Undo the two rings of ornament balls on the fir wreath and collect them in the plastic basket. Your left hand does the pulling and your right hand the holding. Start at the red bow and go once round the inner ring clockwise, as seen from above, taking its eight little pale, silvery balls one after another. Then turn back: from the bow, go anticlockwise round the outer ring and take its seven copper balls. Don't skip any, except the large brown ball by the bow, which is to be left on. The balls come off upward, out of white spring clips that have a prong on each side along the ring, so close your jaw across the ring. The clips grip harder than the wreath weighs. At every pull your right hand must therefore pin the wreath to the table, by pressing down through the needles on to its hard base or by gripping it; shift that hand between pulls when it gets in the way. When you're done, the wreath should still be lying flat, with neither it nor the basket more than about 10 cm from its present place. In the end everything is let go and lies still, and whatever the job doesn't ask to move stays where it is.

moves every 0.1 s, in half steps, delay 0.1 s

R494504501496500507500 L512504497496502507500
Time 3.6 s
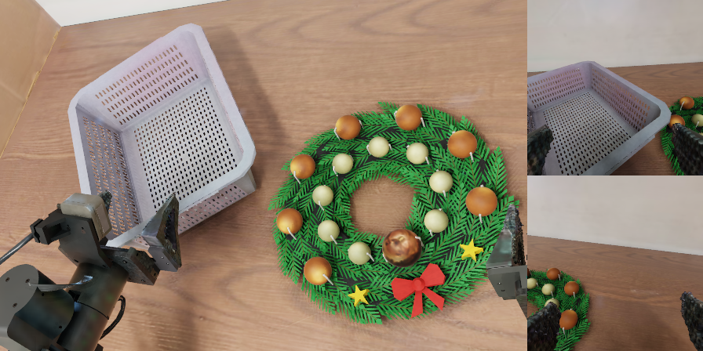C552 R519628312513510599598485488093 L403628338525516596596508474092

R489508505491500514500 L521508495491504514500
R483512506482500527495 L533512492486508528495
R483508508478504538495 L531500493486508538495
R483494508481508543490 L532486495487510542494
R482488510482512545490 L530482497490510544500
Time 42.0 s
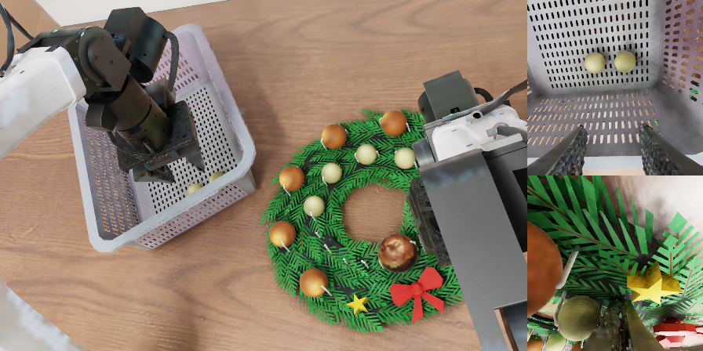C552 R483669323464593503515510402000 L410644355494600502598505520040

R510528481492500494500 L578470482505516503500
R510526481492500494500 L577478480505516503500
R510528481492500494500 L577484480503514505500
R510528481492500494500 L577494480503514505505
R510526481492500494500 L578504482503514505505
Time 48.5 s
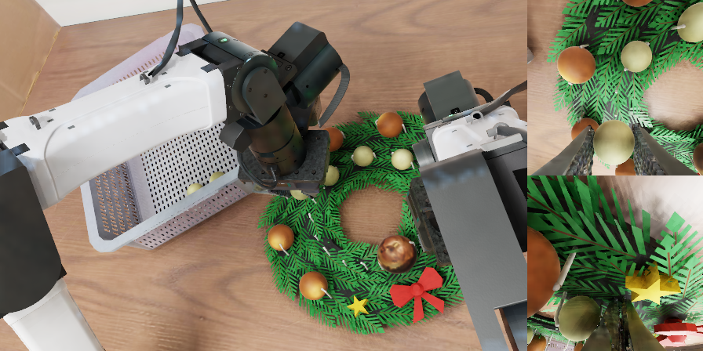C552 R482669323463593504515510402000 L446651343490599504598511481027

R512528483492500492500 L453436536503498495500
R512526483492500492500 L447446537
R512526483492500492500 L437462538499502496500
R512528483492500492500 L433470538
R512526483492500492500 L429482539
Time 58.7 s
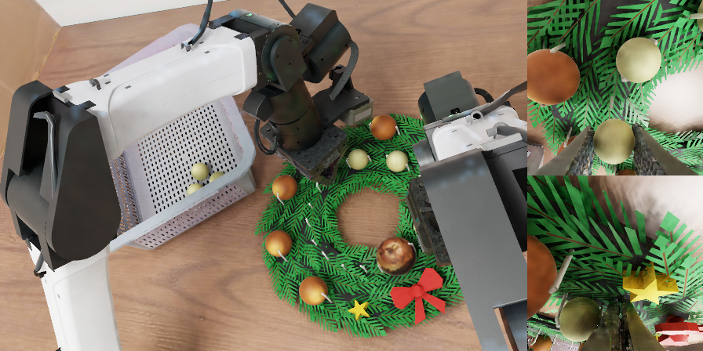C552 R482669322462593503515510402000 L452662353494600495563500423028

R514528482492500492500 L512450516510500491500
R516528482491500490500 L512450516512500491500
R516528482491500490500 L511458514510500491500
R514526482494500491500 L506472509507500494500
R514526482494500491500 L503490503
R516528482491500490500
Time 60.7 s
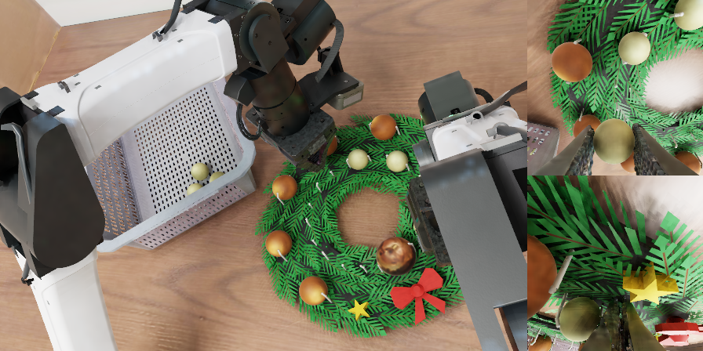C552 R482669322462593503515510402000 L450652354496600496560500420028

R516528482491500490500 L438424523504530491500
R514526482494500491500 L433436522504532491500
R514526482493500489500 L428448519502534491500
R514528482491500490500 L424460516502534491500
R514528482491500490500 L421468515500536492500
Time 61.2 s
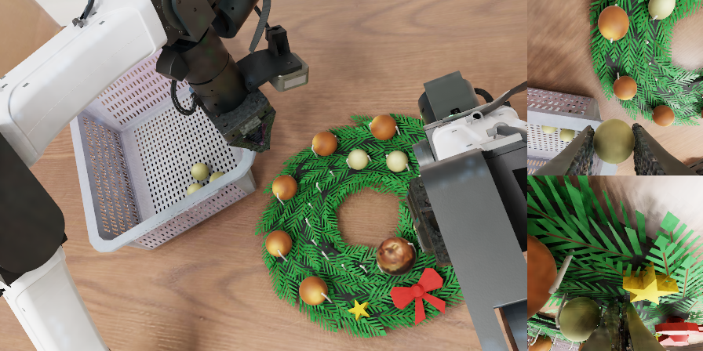C552 R482669322462593503515510402000 L434639359498600498547499412028

R514528482491500490500 L418482511501536494500
R514526482493500489500 L417496505497536495500
R516526482494500491500 L416510501495536495500
R516528482491500490500 L416520499495536495500
R514528482491500490500 L418530499495538495500
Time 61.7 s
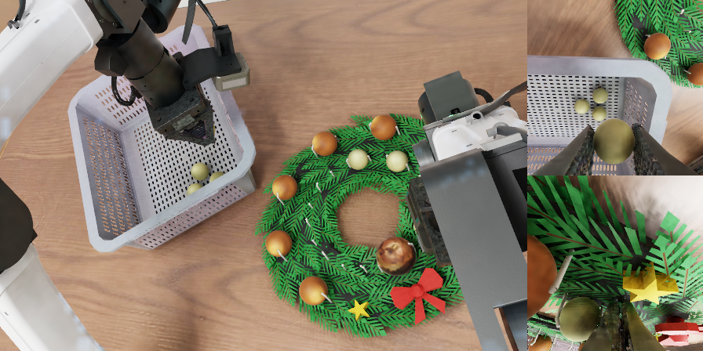C552 R482669322462593503515510402000 L418637363499600498533498406028

R514526482494500491500 L422534502497538495500
R516528482491500490500 L428542501498538492500
R514528482491500490500 L432550500498536492500
R514528482491500490500 L437558496496536493500
R514528482491500490500 L443564495496536493500
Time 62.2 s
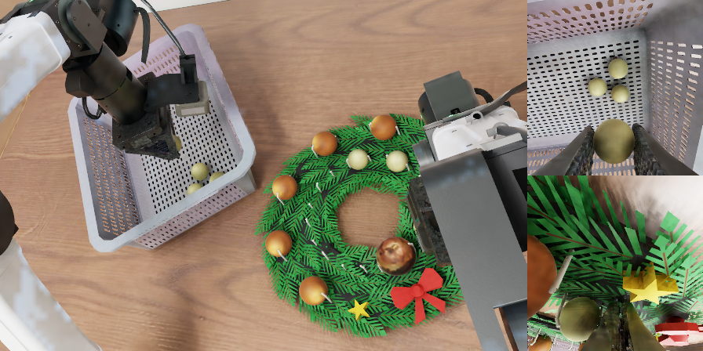C552 R482669322462593503515510402000 L400645367501600498514498401028

R514526482493500489500 L453578493494536493500
R514526482493500489500 L460592489490536494500
R516528482491500490500 L474604484488532495500
R516528482491500490500 L484606477486526493500
R514526482491500490500 L492586475486518493500
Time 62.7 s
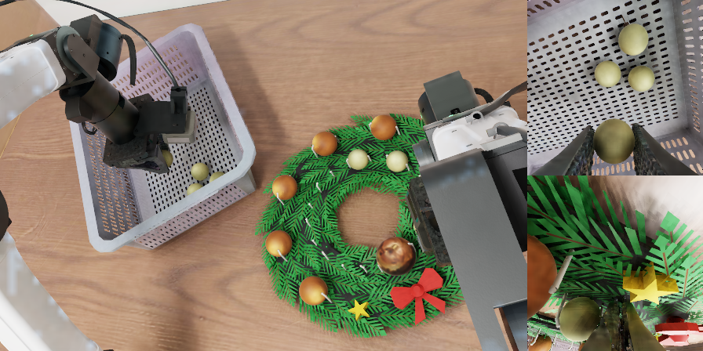C552 R482669322462593503515510402000 L392656369501600501497501400028

R514528482493500489500 L496566476488512495500
R514528482494500491500 L499556478490506494500
R516528482491500490500 L500548475488504495514
R516528482491500490500 L500542475488502495512
R516528482491500490500 L500526475488500495507
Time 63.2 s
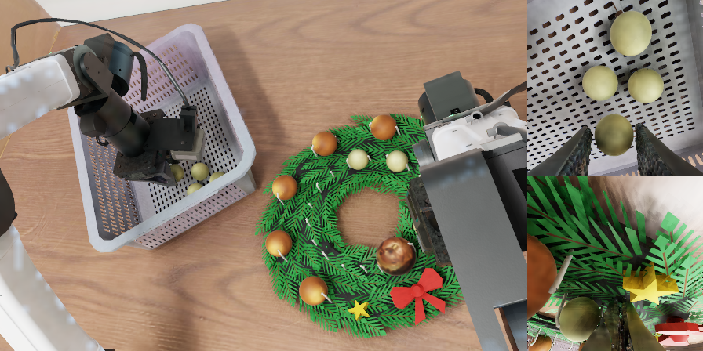C552 R482669322462593503515510402000 L391663369502600499491499400036

R514526482493500489500 L501514477490500494500
R514526482492500492500 L499492480491500496500
R516528482492500492500 L500472482493500496500
R514528482491500490500 L501472494
R514528482491500490500 L499480504
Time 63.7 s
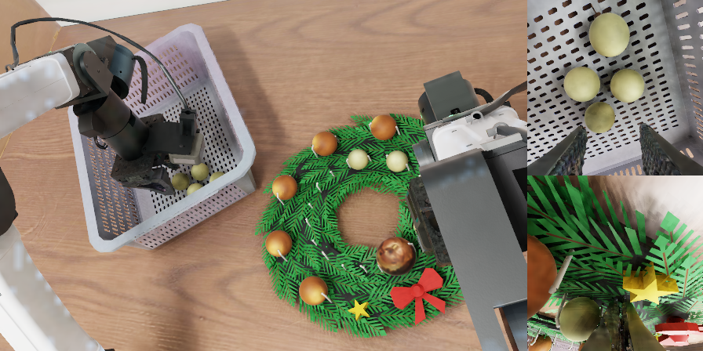C552 R482669322462593503515510402000 L391662366502600494491494401040

R516526482491500490500 L501486504
R514528482491500490500 L500488502
R514528482493500489500 L500488500
R514526482493500489500 L500490500
R516528482491500490500 L500490500
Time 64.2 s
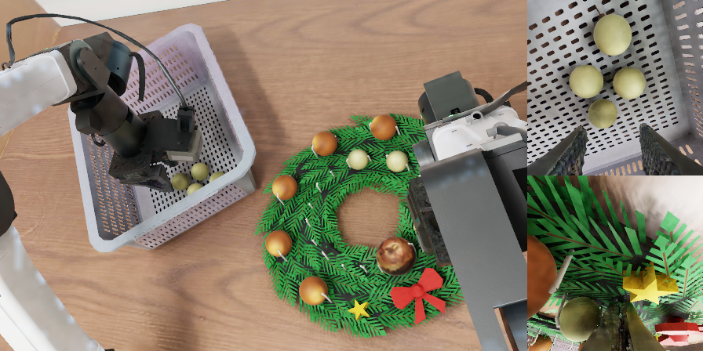C552 R482669322462593503515510402000 L391661366502600495491495401040

R516528482491500490500 L500496500
R516528482491500490500
R514526482493500489500
R514526482494500491500
R516528482491500490500
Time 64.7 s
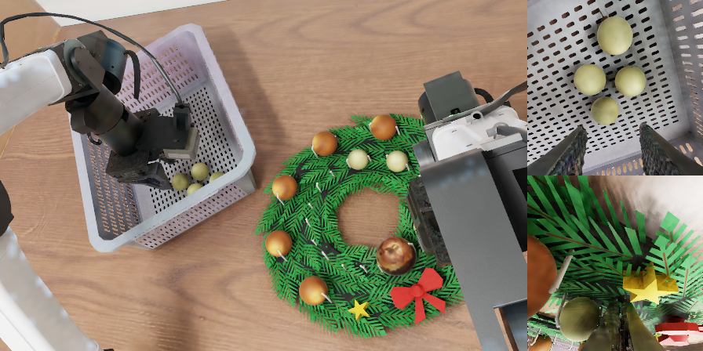C552 R482669322462593503515510402000 L391660367504600496490496401040

R516528482491500490500
R514528482491500490500 L507484496
R514526482494500491500 L514464497498498499500
R516528482491500490500 L530444503
R516528482491500490500 L542430513503496497500
R514526482492500492500 L560432510503494497500
R514526482493500489500 L572440508503494497500
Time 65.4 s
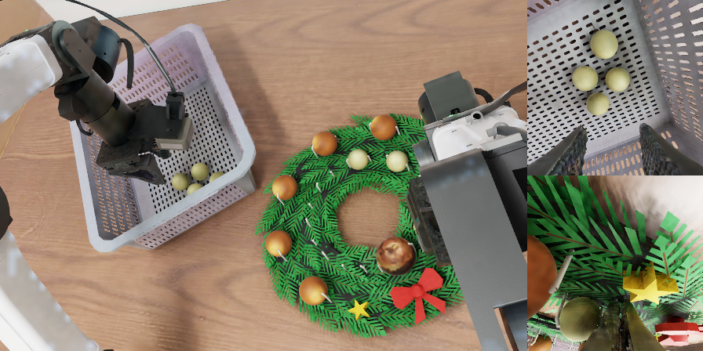C552 R482669322462593503515510402000 L395650365505600492491492401040

R514526482493500489500 L579452504501492498500
R516528482491500490500 L583458503501492498500
R516528482491500490500 L587466502501490498500
R514528482491500490500 L589476502500490498500
R514526482493500489500 L588486500497488497500
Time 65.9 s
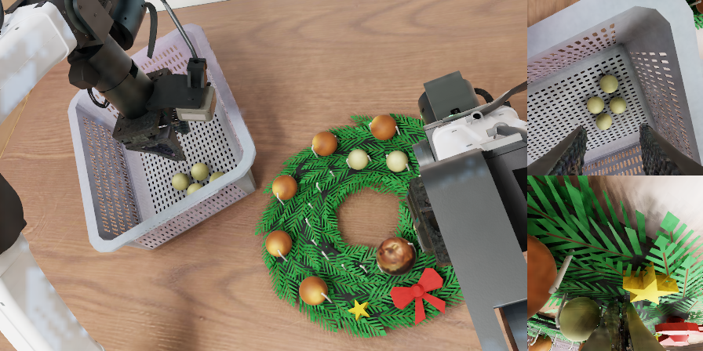C552 R482669322462593503515510402000 L409641365506600493491493401040

R514526482493500489500 L590496499495488497500
R516528482491500490500 L589510495491488498500
R516528482491500490500 L591522495490488500500
R514528482491500490500 L593530492490488500505
R516528482493500489500 L591532493490488500505
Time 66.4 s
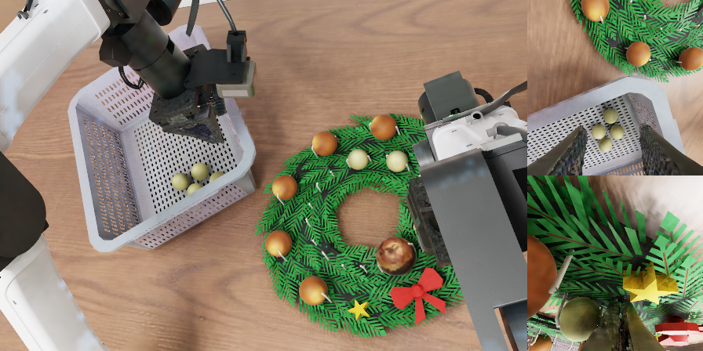C552 R482669322462593503515510402000 L427637364509599494493494400041

R516528482491500490500 L591538493490488500500
R516528482491500490500 L589542493490488500500
R514526482491500490500 L588548491490490500500
R514526482494500491500 L588552491490490500500
R514526482494500491500 L586558492490490500500
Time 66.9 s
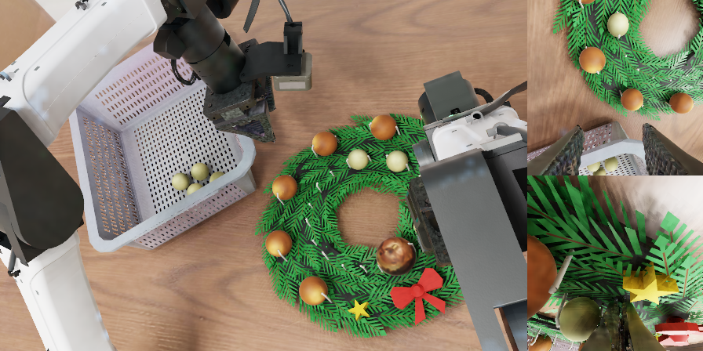C552 R482669322462593503515510402000 L445641362511599490496491400044

R516528482491500490500 L586564492492490500500
R516528482491500490500 L580572491492490500500
R514528482491500490500 L575578488492490502500
R514526482493500489500 L559584488492490502500
R514528482491500490500 L547584489492492502500
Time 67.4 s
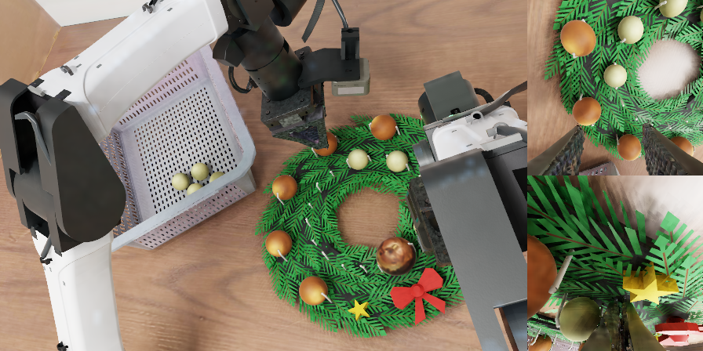C552 R482669322462593503515510402000 L459650361513599490499490401044

R516528482491500490500 L531580484491492504500
R516528482491500490500 L515582478487494507500
R514526482493500489500 L508582473488496509500
R514528482491500490500 L506576474490498509500
R516528482491500490500 L505570476490498509500
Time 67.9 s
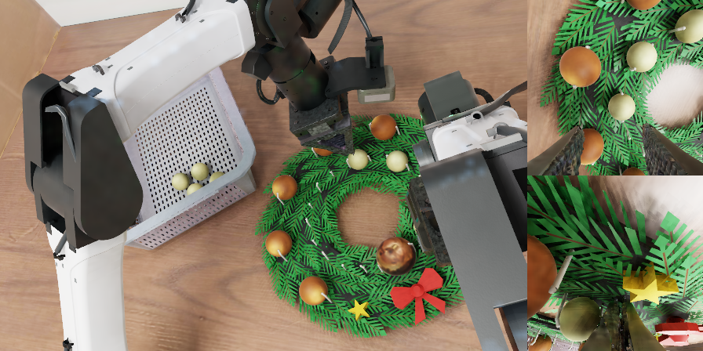C552 R482669322462593503515510402000 L463656362516598491501490400044

R514528482493500489500 L503564477490498509500
R514526482493500489500 L503564477490498509500
R516526482491500490500 L503564477490498509500
R516528482491500490500 L503566477490500509500
R514526482494500491500 L503564477490500509500
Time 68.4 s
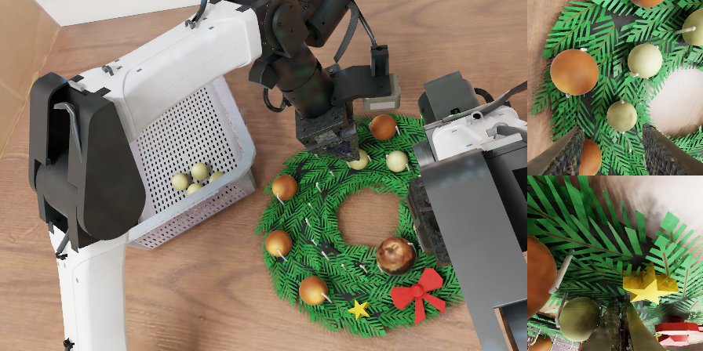C552 R482669322462593503515510402000 L464660361516598491502490400044

R514528482491500490500 L501558477490500509500
R516528482491500490500 L501552477490500509500
R514526482491500490500 L501550477492498508500
R516528482491500490500 L501550477492498508500
R514528482493500489500 L501548477490500509500
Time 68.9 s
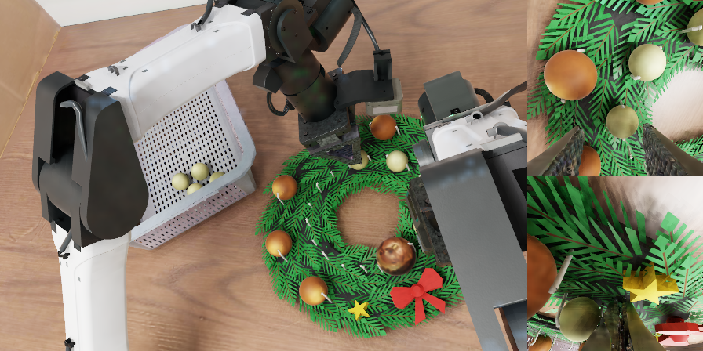C552 R482669322462593503515510402000 L464662361515598490502490401044

R514528482493500489500 L500538482491500506500
R516528482491500490500 L498522492
R516528482491500490500 L500508498
R514528482491500490500 L502500501
R514526482493500489500
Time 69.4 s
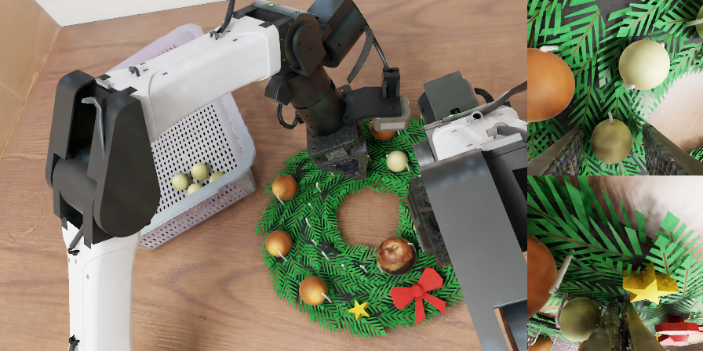C552 R482669322462593503515510402000 L464667358512598486502486401044

R514528482491500490500
R516528482491500490500
R516526482491500490500
R514528482491500490500 L499500502500500500495
R514526482493500489500 L499498502500500500495
R516528482491500490500 L499498502502500500490
R516528482491500490500 L499498504502500500490
R514526482491500490500 L499496502500500500490
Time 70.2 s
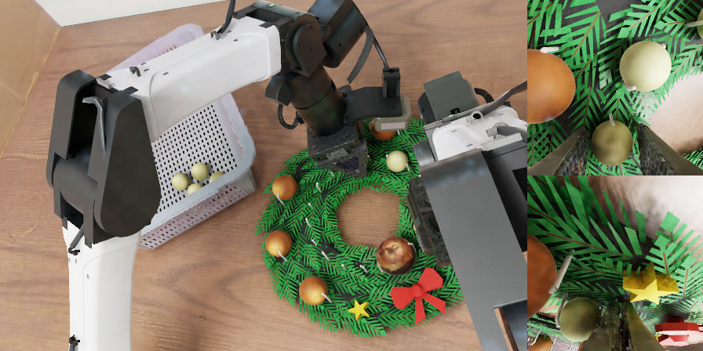C552 R482669322462593503515510402000 L464668358512598486502486401034

R514526482493500489500 L496496501500500500490
R514528482493500489500 L500488502500500500490
R516528482491500490500 L503482503500500500490
R516528482491500490500 L506466507500500500495
R514526482491500490500 L506450507502500500495
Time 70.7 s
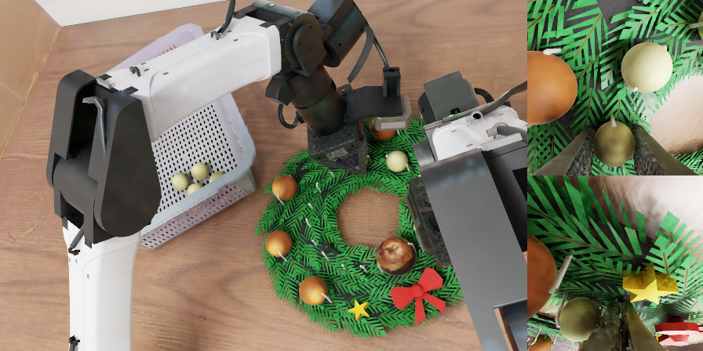C552 R482669322462593503515510402000 L464667358512598486503485401027

R516528482493500489500 L509430510505500497495
R517526484493500489500 L509414512507500494505
R516526482493500489500 L503428514507500496500
R517526484493500489500 L508444519511500493500
R516526482493500489500 L506456517511500493500
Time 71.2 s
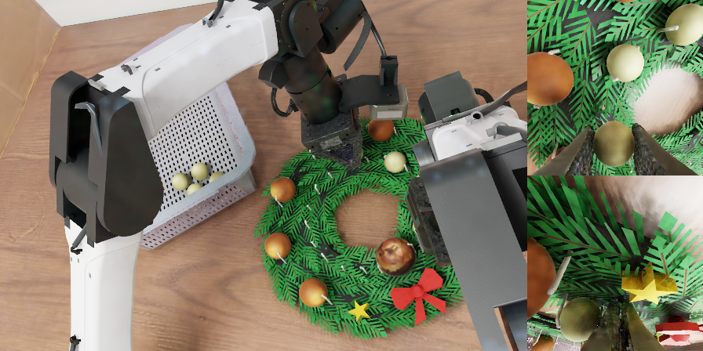C552 R482669322462592503515510402000 L464661357510598482503482402027

R516526482493500489500 L504460516511500495500
R516526482493500489500 L503460514511500495500
R516526482493500489500 L503460514509500496500
R516526482493500489500 L503460514509500496500
R517526484493500489500 L503466514509500496500
R516526482493500489500 L500480508507500496500
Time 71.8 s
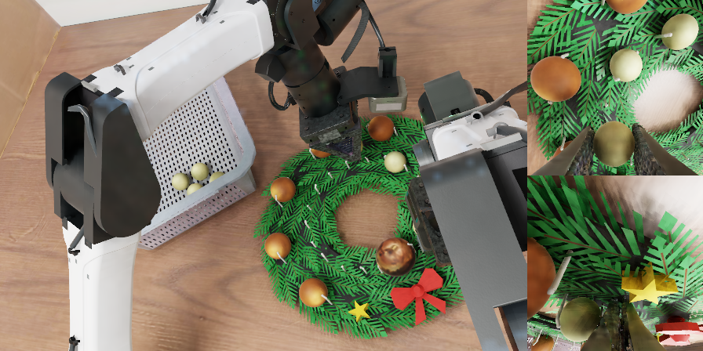C552 R482669322462592503515510402000 L465657358512598485502484401027

R517526484493500489500 L497494505
R516526482493500489500 L496506499
R517526484493500489500 L496510499
R516526482493500489500 L497510497
R516526482493500489500 L497510497
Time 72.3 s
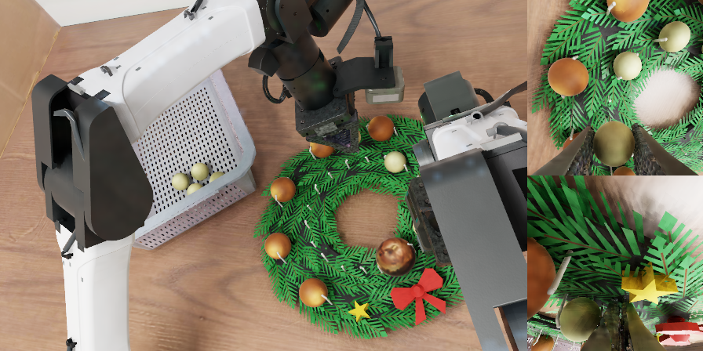C552 R482669322462592503515510402000 L465654359513598487502487401027

R516526482493500489500 L497510497
R517526484493500489500 L497510497
R516526482493500489500 L499508496
R516526482493500489500 L500506498
R516526482493500489500 L500504498
R516526482493500489500 L500504500
R517526484493500489500
R517526484493500489500
R516526482493500489500
R516526482493500489500 L484490504499494502500
R516526482493500489500 L467478510497486503500
R516526482493500489500 L446464515497476505500
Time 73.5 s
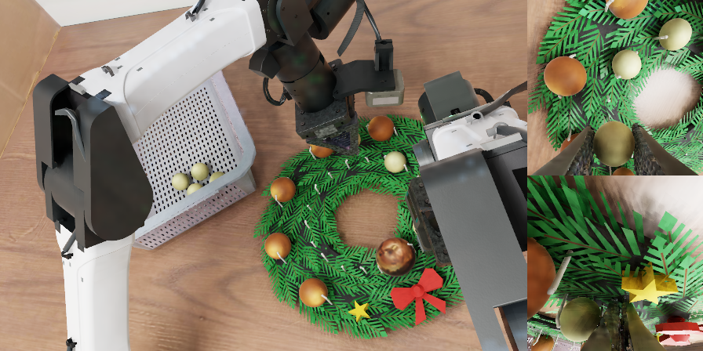C552 R482669322462592503515510402000 L464655358512598486502486401027

R516526482493500489500 L431450522499466504500
R516526482493500489500 L424440526501462504500
R516526482493500489500 L423438522499460504500
R517526484493500489500 L421448521499460506500
R516526482493500489500 L421454521499460506500
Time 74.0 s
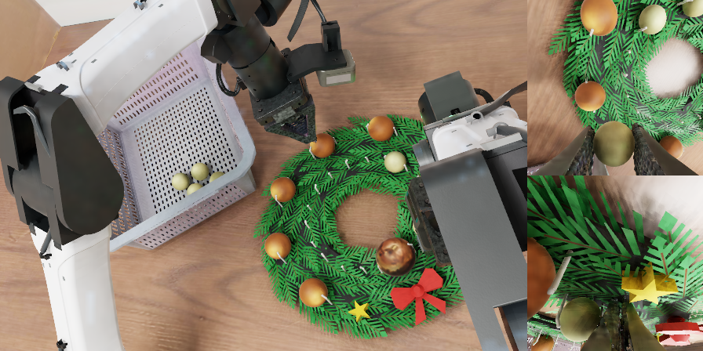C552 R482669322462592503515510402000 L450648363512598486522484404027

R517526484493500489500 L419458521499458506500
R516526482493500489500 L416460520497458507500
R516526482493500489500 L414466520497458507500
R516526482493500489500 L414470520497460507500
R516526482493500489500 L417470522499460506500
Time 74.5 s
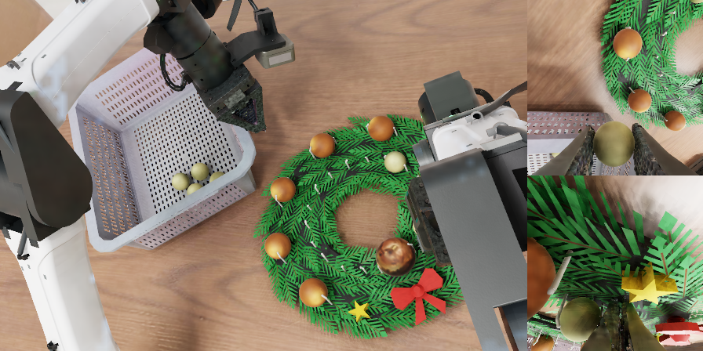C552 R482669322462592503515510402000 L433643368511598486546482413027

R517526484493500489500 L417472524502460508500
R516526482493500489500 L416476526502460508500
R516526482493500489500 L415478524502460508500
R516526482493500489500 L416486526502458508500
R516526482493500489500 L418494528504460507500
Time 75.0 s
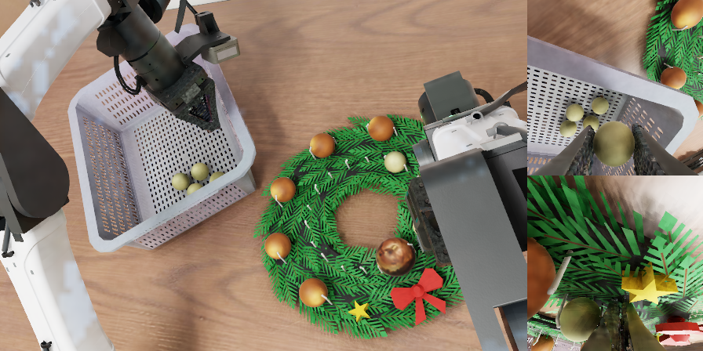C552 R482669322462592503515510402000 L414642373510598486569483429027

R516526482493500489500 L422508527502460508500
R516526482493500489500 L424524524499460506500
R516526482493500489500 L431544520497458507500
R517526484493500489500 L437566511494458508500
R517526484493500489500 L451582503492458508500
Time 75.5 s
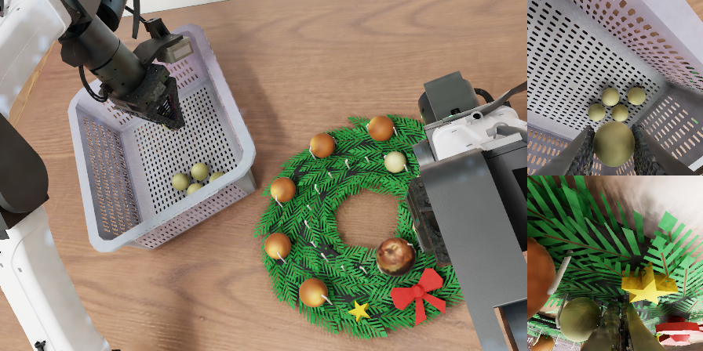C552 R482669322462592503515510402000 L400645378510599491583487446027

R516526482493500489500 L461592499487458507500
R516526482493500489500 L472598494487462507500
R517526484493500489500 L480596492487468505500
R516526482493500489500 L487578489487476505500
R516526482493500489500 L491558490488484503500
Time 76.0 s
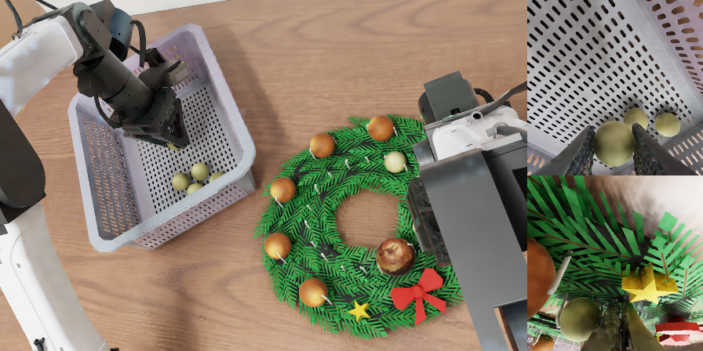C552 R482669322462592503515510402000 L395661379510599492593488465027

R516526482493500489500 L492548492492488502500
R517526484493500489500 L492538494492492502514
R516526482493500489500 L492532492492492502512
R516526482493500489500 L494516491492494502507
R516526482493500489500 L494504491493494504500
